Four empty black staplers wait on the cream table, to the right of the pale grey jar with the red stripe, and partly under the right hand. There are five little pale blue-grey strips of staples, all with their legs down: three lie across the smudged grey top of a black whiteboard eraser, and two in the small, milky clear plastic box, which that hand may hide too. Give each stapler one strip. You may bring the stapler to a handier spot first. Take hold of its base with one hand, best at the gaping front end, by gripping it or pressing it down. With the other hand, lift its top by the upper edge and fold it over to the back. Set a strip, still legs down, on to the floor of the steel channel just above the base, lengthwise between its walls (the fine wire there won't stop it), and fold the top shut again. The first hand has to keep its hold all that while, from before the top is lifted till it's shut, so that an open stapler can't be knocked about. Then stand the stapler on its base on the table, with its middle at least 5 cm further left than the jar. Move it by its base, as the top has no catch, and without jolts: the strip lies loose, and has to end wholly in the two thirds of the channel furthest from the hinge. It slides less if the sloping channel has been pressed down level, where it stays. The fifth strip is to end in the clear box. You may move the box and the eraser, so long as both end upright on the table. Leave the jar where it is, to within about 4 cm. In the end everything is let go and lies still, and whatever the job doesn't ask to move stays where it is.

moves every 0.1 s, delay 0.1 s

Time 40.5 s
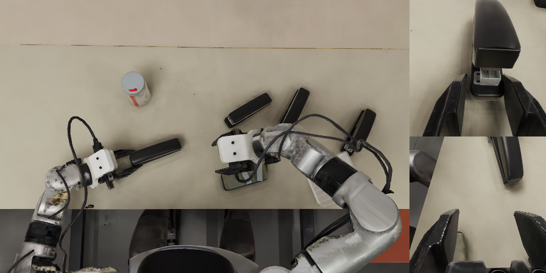C580 R512691269430571488482500598052e568637242 L467710271583544534539497408029e426677211

R541502495 L467495507502484499490
R542501495e512506481 L465496507502484499490
R539502495e510506484 L466496507502485499490
R531500498 L463496508501483499490
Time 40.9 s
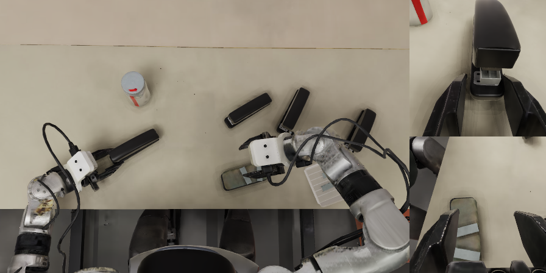C580 R527691267431571486482501598052e572638235 L456709273575544549555498417029e425675207

R523498499501499500500 L459497507501481499490
R517501498 L467497505501485499490
R509502498 L466497506501484499490
R503502498 L463497506501483498490
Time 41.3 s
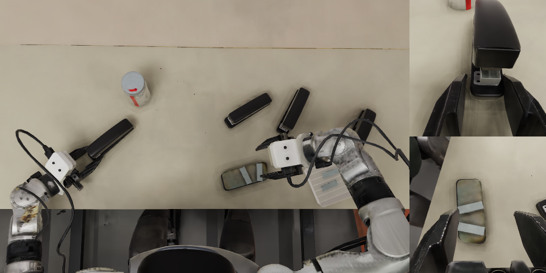C580 R534690267431571486481500598052e573638233 L444709275564545562570499428029e425674204

R502502498 L467498505501484498490
R502502498 L465498504501484499490
R502502498 L462498504501482499490
R502502498 L466499503501484499490
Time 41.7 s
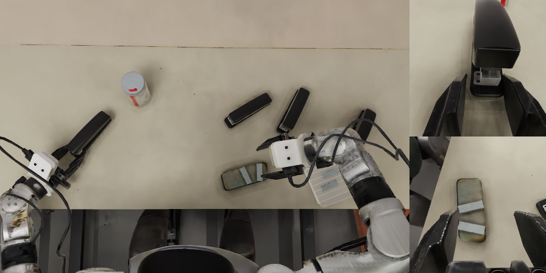C580 R534690267431571486481500598052e573638233 L433709277552544573582499442029e425674203

R501502499 L465499503500484499490
L461499504500482499490
L466499504500484499490
L465498504501484499490
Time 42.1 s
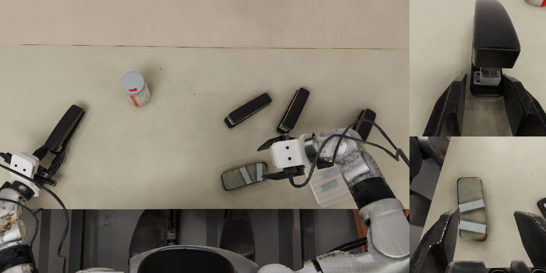C580 R535691267431571486481501598052e574638232 L421709279537544582591499459029e425674203

L462499504501483499490
L466499503500485499490
L464499502500484500490
L461499503500482500490
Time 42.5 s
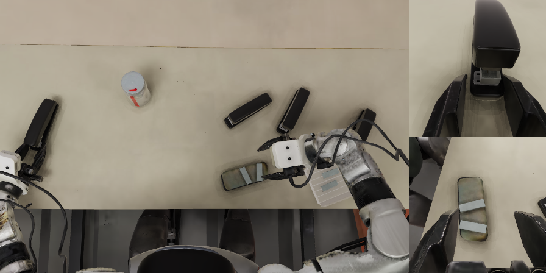C580 R535691267431571486481501598052e574638232 L410709281524543587597499474029e425675205

L465497503501484500490
L464498502500485500490
L461498503500483500490
L462501503500484500490
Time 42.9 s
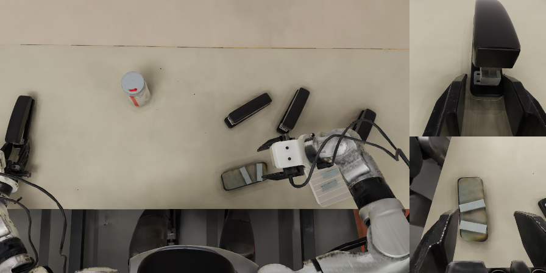C580 R535691267431571486481501598052e574639232 L398710283506543590600499494029e425675209

L469506500500487500490
L481510497499492501490
L490513497499497502490
L497510497
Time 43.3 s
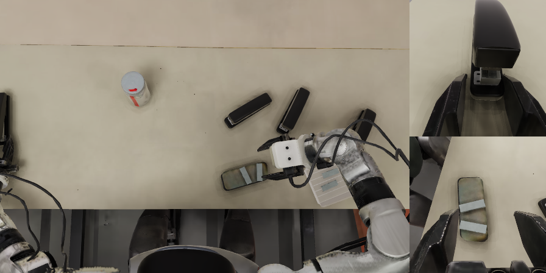C580 R535691267431571486481501598052e574639232 L389711284493542590600498509029e425675214

L499505497
L500502497498501501516
L500502498498501501516
L500502498498500500513
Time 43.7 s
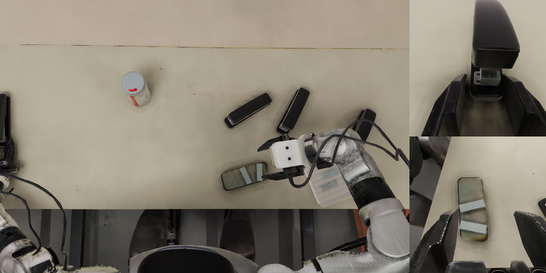C580 R535691267431571486481501598052e574639232 L388713284492542590600499509036e425676216

L500502498
L501494495
L501485493
L502472489
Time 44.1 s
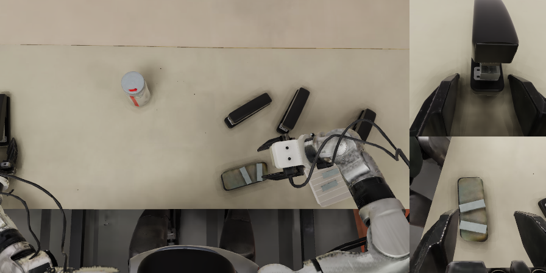C580 R535691267431571486481501598052e574639232 L388713283492544589600499509043e425676215

L503462488
L504463491503500499500
L517471494504503499509
L528479492504506499509
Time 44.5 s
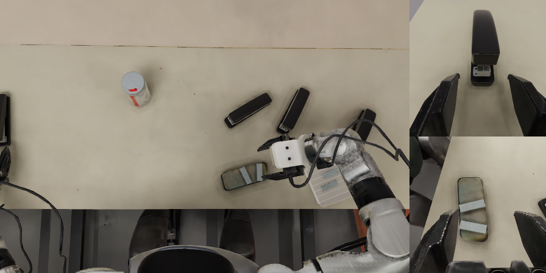C580 R535691267431571486481501598052e574639232 L390703277493546589600500508045e423671203

L528484493503506500505
L530488495503507500500
L533491495503507500500
L538494493502508500500
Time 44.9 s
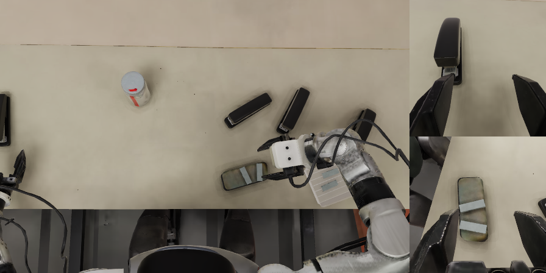C580 R535691267431571486481501598052e574639232 L401700274502544590600499499051e424669195

L525494496502506500500
L526494497502506500500
L530497495501507500500
L539498494500509500500
